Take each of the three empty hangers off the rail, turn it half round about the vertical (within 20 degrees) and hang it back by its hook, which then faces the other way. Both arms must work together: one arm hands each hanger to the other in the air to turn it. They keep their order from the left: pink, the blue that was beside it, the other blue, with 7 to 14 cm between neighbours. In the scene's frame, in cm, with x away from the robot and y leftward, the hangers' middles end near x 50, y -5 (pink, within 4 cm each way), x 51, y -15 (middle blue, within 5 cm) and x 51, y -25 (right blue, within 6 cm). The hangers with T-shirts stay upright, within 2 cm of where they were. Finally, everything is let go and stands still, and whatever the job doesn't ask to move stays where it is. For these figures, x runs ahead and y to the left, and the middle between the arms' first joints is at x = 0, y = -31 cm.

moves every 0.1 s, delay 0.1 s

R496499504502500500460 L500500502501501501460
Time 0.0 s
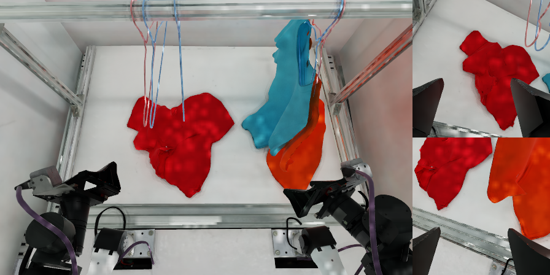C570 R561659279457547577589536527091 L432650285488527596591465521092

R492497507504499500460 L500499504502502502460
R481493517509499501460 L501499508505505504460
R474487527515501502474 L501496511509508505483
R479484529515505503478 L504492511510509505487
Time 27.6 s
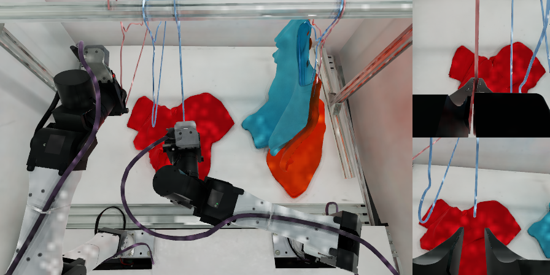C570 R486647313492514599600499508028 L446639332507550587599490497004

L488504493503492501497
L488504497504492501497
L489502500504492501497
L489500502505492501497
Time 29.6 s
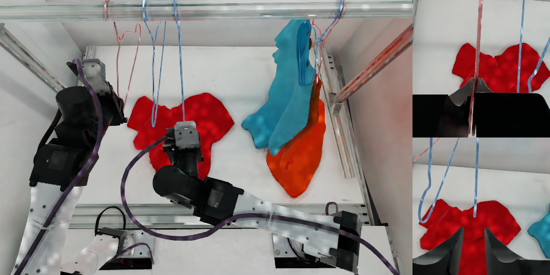C570 R486647313492514599600499508028 L444642329501547588599490504004

L500505500
L501505500
L501505500
L501505500
L501505500
L501505500
L501504500
L501504500
L501504499498501500533
L501504500498501500533
L501502501499501500528
L503483509508501499500
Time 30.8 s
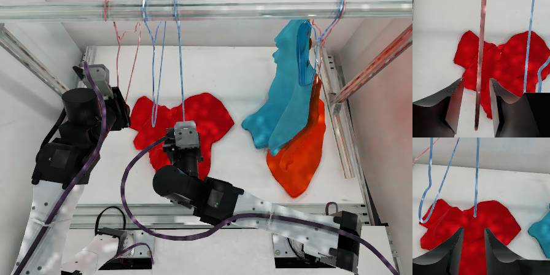C570 R486647313492514599600499508028 L443649326500556583600493505035

L503473511512501498500
L503472511513501498500
L503472511513501498500
R500499509 L502468501514500498500
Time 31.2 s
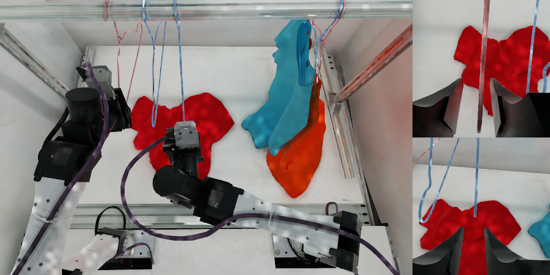C570 R486647313492514599600499508028 L443649327500556583600493505036

R499498517 L501466490515500498500
R499497527 L500464476515500499500
R497496536 L499467467514499500500
R497492536 L500479471510499500500
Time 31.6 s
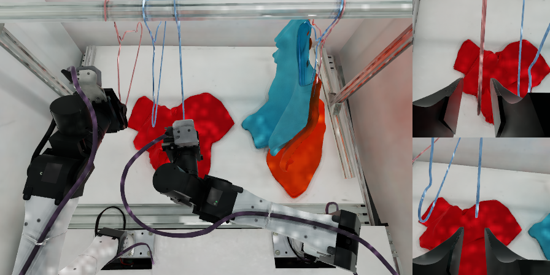C570 R485649316491515598599497510028 L443639322501545589599490504036

R496486535501501503500 L497486472508500501500
R495484532502500503500 L493491472506501502500
R495483533502500504500 L491493469506502502500
R497486537502500503500 L486496466505508504500
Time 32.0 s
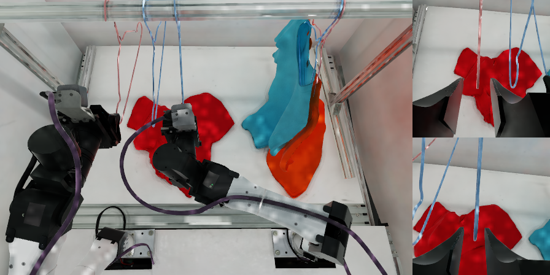C570 R484649325492516598600497509028 L442631312502533594599489501036

R497487541502500503500 L482503465504513506500
R497487532502500503500 L480521477498518508500
R498486521502500503500 L488535489493525510500
R498486510502500503500 L497543501490530509500
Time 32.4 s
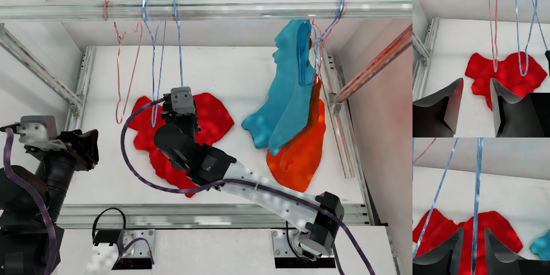C570 R484650334492517598600496509028 L431628300503524597600495498036

R498485506503500504500 L501547507489531507500
R499486506502500503500 L504541507491529504500
R499488506502500503500 L505533504493526503500
R500488506502500503500 L505525502496522502500
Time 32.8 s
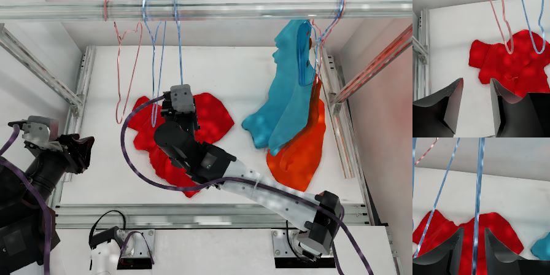C570 R483648334491516598600497509028 L427638302518533593598500481036

R501492506 L504522501497518501500
R502497505 L503520500497515499500
R501499503 L502519500496512498500
L502518500496511498500
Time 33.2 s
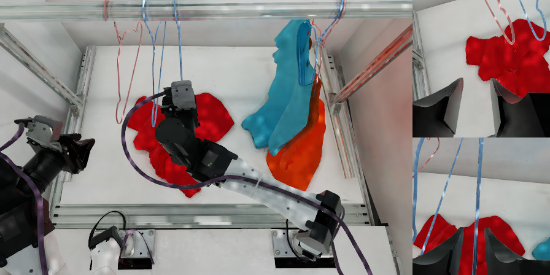C570 R484646336491515598600499509028 L426641302528535589595502469036

L502518500496510498500
L501517500496509498500
L501515500497508497500
L503512499497507497500
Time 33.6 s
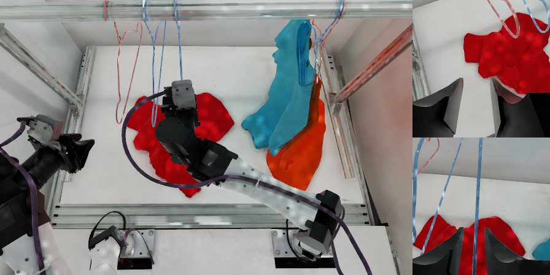C570 R484646336491515599600499509028 L424645303533538587593502464036

L504510498498506497500
L505509498497505496500
L505508498498504496500
L505508499497503496500
